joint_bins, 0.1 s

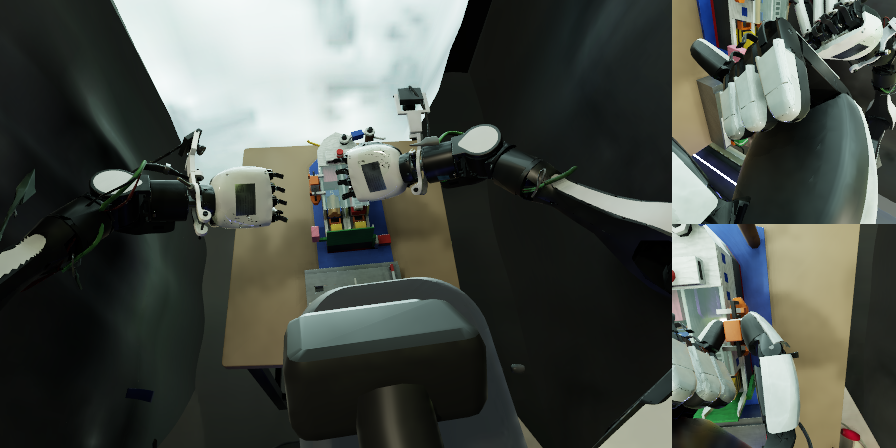R joints -15 -71 79 -108 44 -26, 515 -52 107, 15 -1 -99, 12 -99 3, 14, tips 44 93 64, 45 53 70, 22 75 5, 35 74 -9, 46 75 -28. L joints 23 -44 62 90 -48 25, 432 170 125, -3 -4 -100, 7 -100 4, 26, tips 39 -99 72, 39 -47 74, 22 -73 14, 35 -74 -2, 50 -73 -16. Camera 22 43 765, 51 -3 -86, -4 -100 1

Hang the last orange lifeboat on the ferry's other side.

127 128 128 131 128 127 85 128 128 128 128 128 128 128 128 128 128 128 128 128 128 128 128 128 128 128 128 128 87 128 128 128 128 128 128 128 128 128 128 128 128 128 128 128
